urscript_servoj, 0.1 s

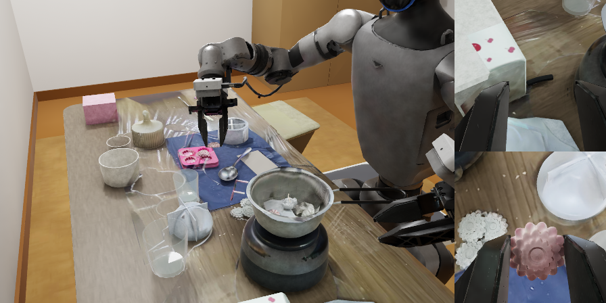R joints -46 -46 11 -4 10 52 74, 313 -117 140, 21 66 -72, 93 -37 -7, 24. L joints 17 56 59 -31 -50 54 -46, 231 258 201, 78 -46 -43, -50 -87 2, 31. Camera 528 528 505, -31 -81 -50, -94 35 0
servoj([-0.8048, -0.8078, 0.1883, -0.0619, 0.1694, 0.9023, 1.2942]) # right
rq_move(181) # right
servoj([0.3015, 0.9696, 1.0364, -0.5482, -0.8725, 0.9468, -0.8082]) # left
rq_move(159) # left

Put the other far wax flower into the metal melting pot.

servoj([-0.9010, -0.6634, 0.2106, -0.0897, 0.2060, 0.8875, 1.2833]) # right
rq_move(255) # right
rq_move(156) # left
